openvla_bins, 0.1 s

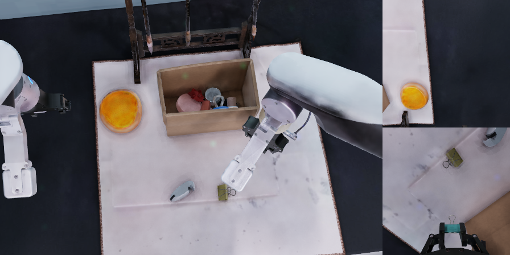R 138 31 956, -6 34 94, -82 -55 15, 24. L -263 -33 867, -1 13 99, -100 9 -3, 44. Camera 999, 0 -35 -94

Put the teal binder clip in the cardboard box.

120 118 116 131 120 120 0 128 128 128 128 128 128 160
